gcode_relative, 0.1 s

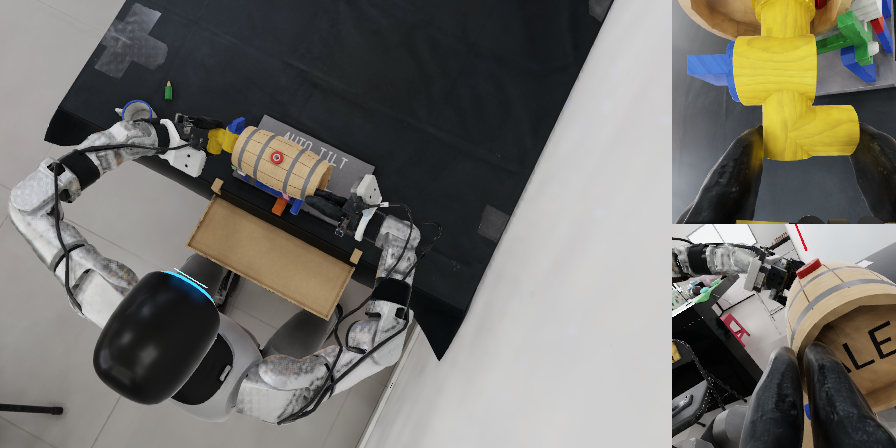R 301 -22 146, -5 100 -6, 88 1 -48, 6. L 318 200 89, 56 -52 -65, -78 -8 -62, 47. Camera 101 -177 1220, 16 9 -98, 49 -87 0

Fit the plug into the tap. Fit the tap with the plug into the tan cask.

T1 G91 G1 X0.0 Y0.0 Z0.0 A0.0 B0.0 C0.0 S0.0
T2 G91 G1 X0.5 Y-0.1 Z-0.7 A0.0 B-3.4 C0.3 S1.2
